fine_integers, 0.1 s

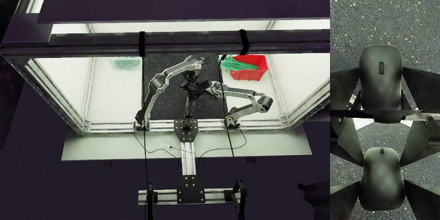R 206 -49 138, 51 49 -71, 70 -72 0, 63. L 237 -20 137, 0 0 -100, 70 -71 0, 67. Camera -579 154 1389, 46 -1 -89, -2 -100 0
20586,-4946,13817,-24702,-10056,-10223,6329,23680,-2026,13739,-29020,-11910,-17,6693

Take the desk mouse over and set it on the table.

20584,-4900,13941,-24674,-10003,-10253,2296,23698,-2063,13743,-29041,-11918,-7,8780
